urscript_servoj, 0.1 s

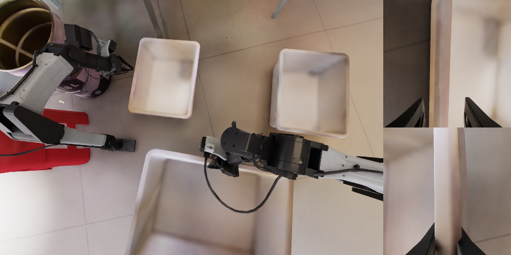R joints 80 89 89 -55 -31 16, -19 -56 267, -42 57 -71, 83 -8 -56, 16. L joints -1 96 78 -50 27 -13, 379 364 158, 32 -47 -82, 2 -87 50, 39. Camera 55 -1 715, 11 5 -99, 8 -100 -4
servoj([1.3922, 1.5569, 1.5593, -0.9672, -0.5405, 0.2717]) # right
rq_move(213) # right
servoj([-0.0244, 1.6698, 1.3534, -0.8744, 0.4785, -0.2200]) # left
rq_move(153) # left

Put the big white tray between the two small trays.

servoj([1.3047, 1.5595, 1.7099, -1.1251, -0.5154, 0.2241]) # right
rq_move(255) # right
servoj([0.0187, 1.5838, 1.4409, -1.0482, 0.5121, -0.1504]) # left
rq_move(152) # left
